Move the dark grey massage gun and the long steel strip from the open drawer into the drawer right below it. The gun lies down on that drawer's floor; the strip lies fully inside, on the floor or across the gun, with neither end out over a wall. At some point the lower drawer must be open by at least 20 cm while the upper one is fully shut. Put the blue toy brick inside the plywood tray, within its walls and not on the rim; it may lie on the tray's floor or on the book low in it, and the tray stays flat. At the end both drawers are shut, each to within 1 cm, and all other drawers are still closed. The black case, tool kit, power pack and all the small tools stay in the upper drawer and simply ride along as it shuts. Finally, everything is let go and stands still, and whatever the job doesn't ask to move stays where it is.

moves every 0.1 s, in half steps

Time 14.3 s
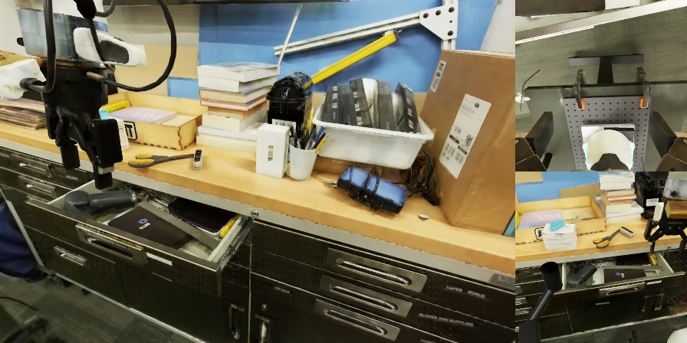C529 R437554335490599490584503446089e385459240

R482496534504506495473
R466492568506512492473
R440488613510518487476
R424484643512524484485
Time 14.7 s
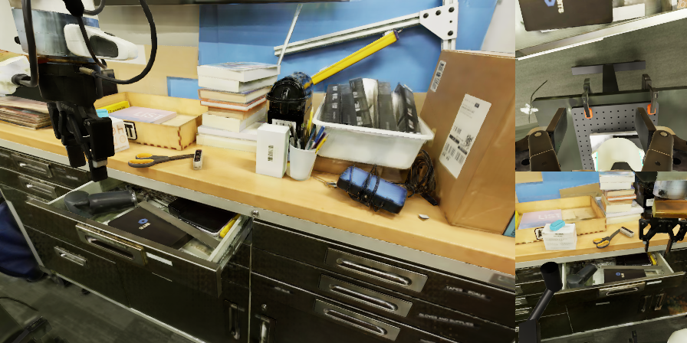C529 R432554344495600494581501442064e384459242

R416480664514526484495
R415478670514528484500
R416478673514528484500
R417480675513530486500
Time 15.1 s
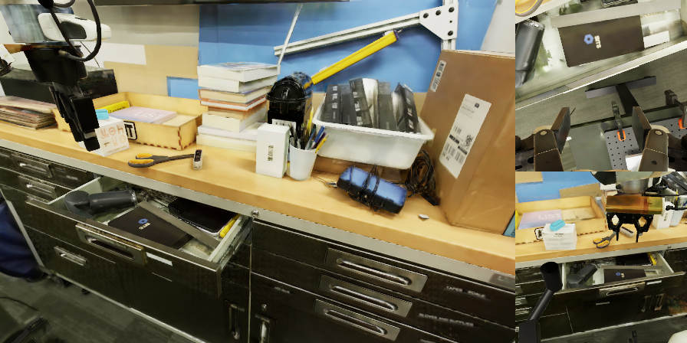C529 R421551364504600502574499433062e385457250

R420482675514530484500
R424482676512530484500
R425482677512530484500
R426480680514530484500
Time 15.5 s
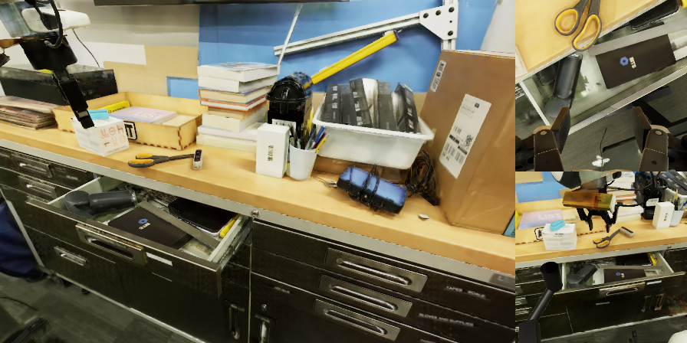C529 R407548387514599508564497423062e389456265

R426482684516530485500
R428482685516530485500
R427490678512528488500
R426498671509526491500
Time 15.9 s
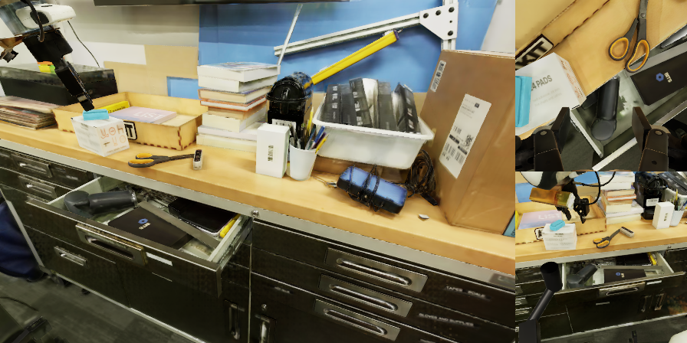C529 R394545414526595516553500415062e397460287

R431512651504520495500
R438524637501514498500
R454526607497510501500
R467522584497508501500
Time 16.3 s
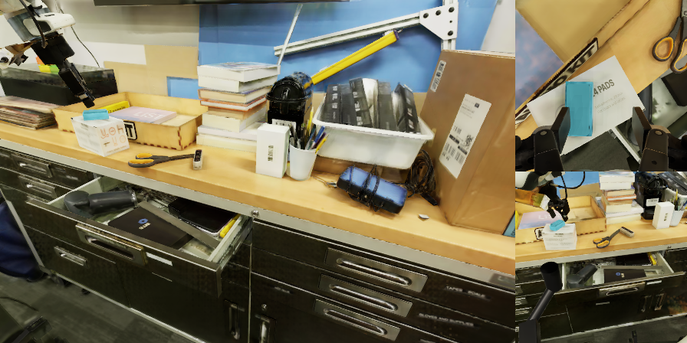C529 R385549432528595516549501413062e401468306

R484510557498508499500
R495498533499506497500
R500490518499506497500
R503486508500504496500
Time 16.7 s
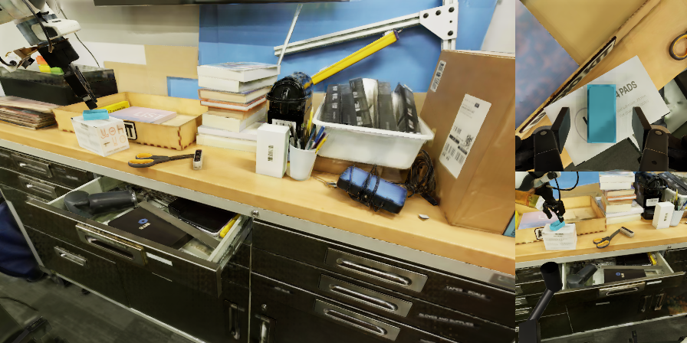C529 R383551437527595516548501412062e401473312

R505486504500504496500
R503490504498504495500
R504492502498504495500
R504492502498504495500
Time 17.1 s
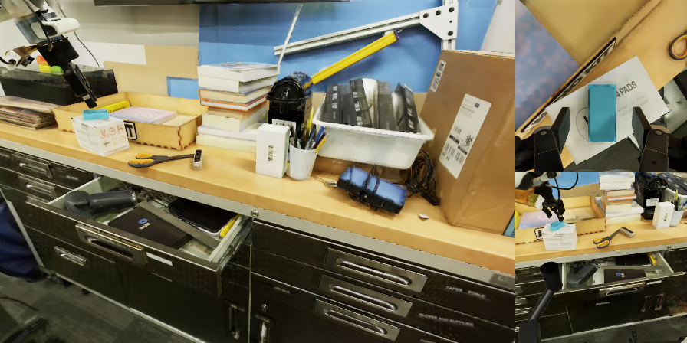C529 R383550437527595516548501412062e401473312

R505494504
R505494504
R505494504
R505494504
R505494504
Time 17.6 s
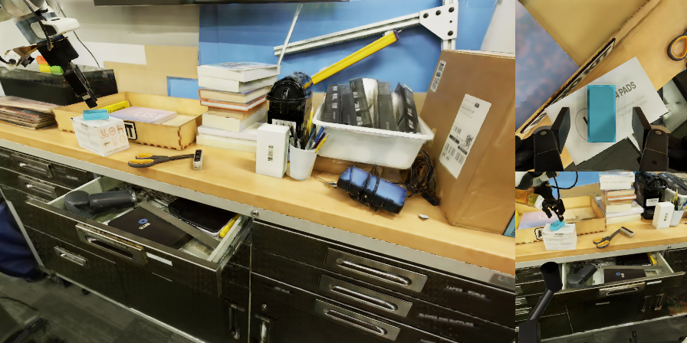C529 R383550437528595515547500412062e401473313

R503494504
R501496503
hold
hold
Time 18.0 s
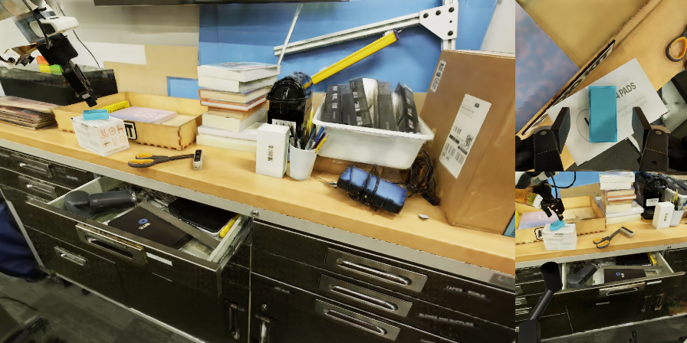C529 R383550437529595515546499411062e400474313

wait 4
R500522500
R500542500
R500554500
R500558500
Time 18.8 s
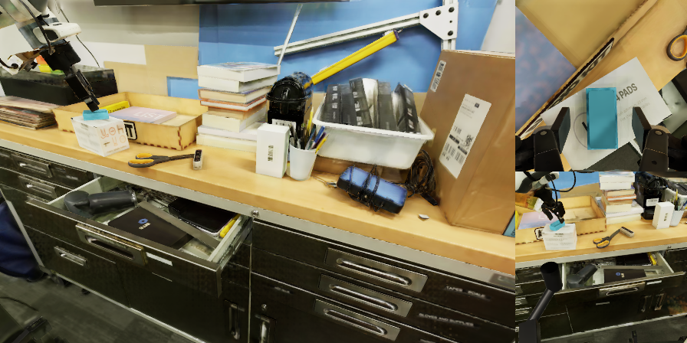C529 R384554437530595513546498411062e400475315

R497544501
R498526499
R498510499505498503460
R499502497505498503460
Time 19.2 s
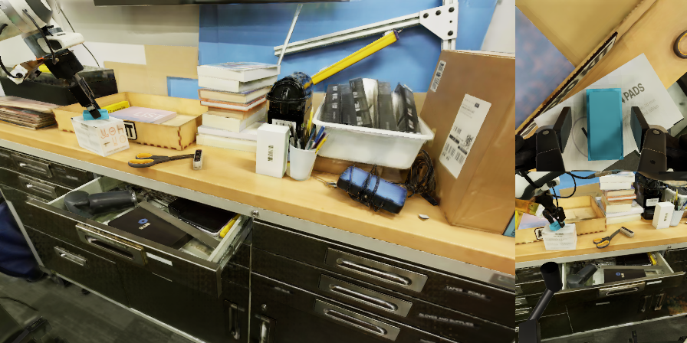C529 R383558438530595513545498411054e401476316

R499502497504498502460
R500502496504498502460
R500502496504498502460
R500504496504498502468
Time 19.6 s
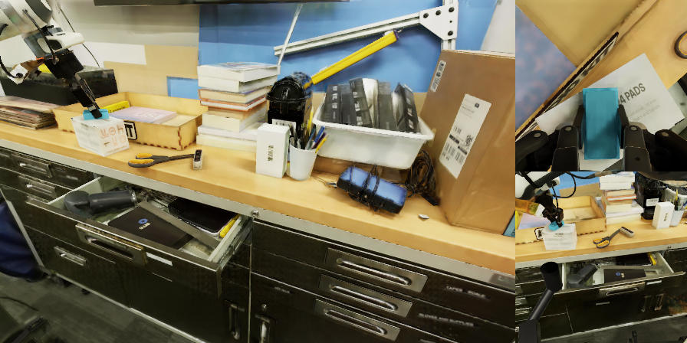C529 R383558438529595513546498411032e401476316

R514482509504494502468
R527460522504488502468
R565460555504466502490
R599468582502446501490
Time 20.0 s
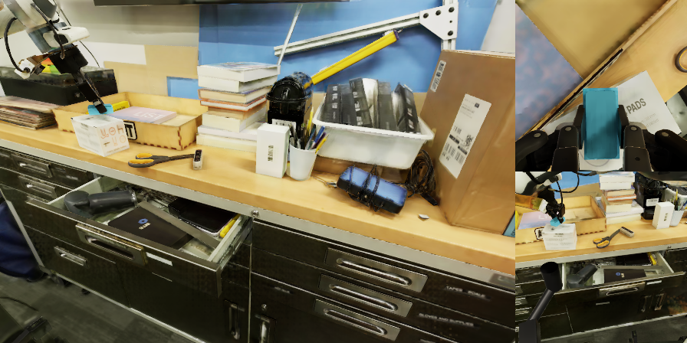C529 R388554442529594516552498415032e402477317

R623486600501434503490
R634500614500428504490
R627520615501428507490
R615532616501430507490
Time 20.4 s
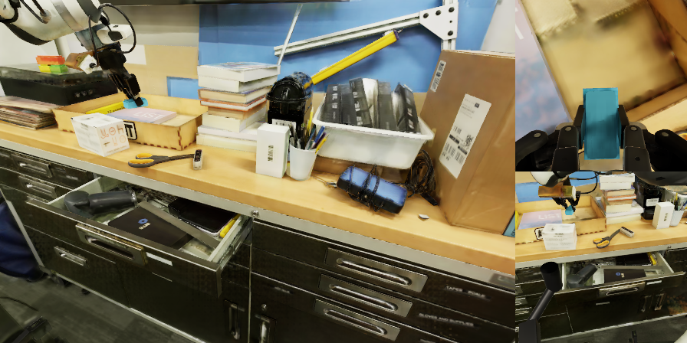C529 R410553456524594524577496436032e409483321

R585562602501444507490
R558582587502456510490
R528598568502472510490
R515602553505482509490
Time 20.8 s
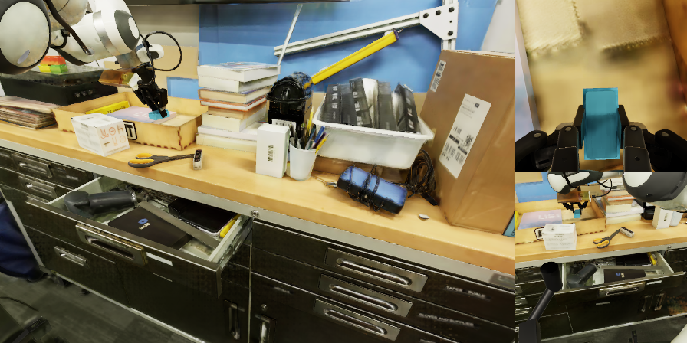C529 R420567466518595526587497451032e415494329

R507582541506488505490
R506562534505490503490
R506536525506492501490
R504520520506494501490
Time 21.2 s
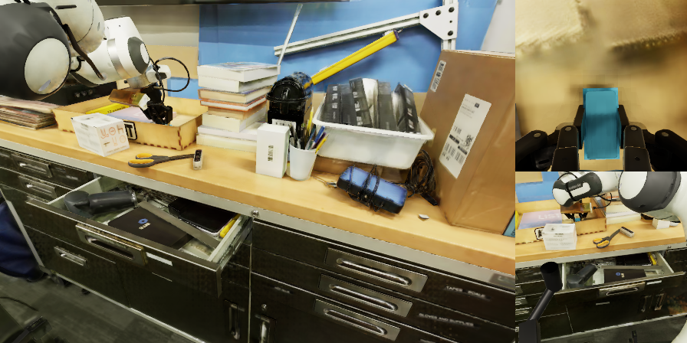C529 R420579469515595526588499453032e416501332

R505504518507494499490
R507496514507494499490
R505496513504494500530
R506496511504494500530
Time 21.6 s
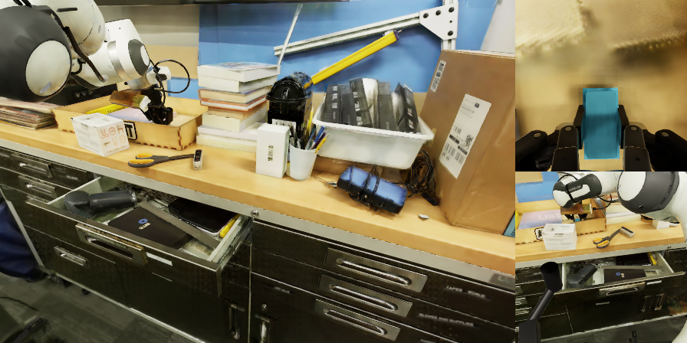C529 R420580469515595526588499453035e416502333

R506496511504496500530
R506496511504496500523
R506492511504496500515
R506492511504496500506
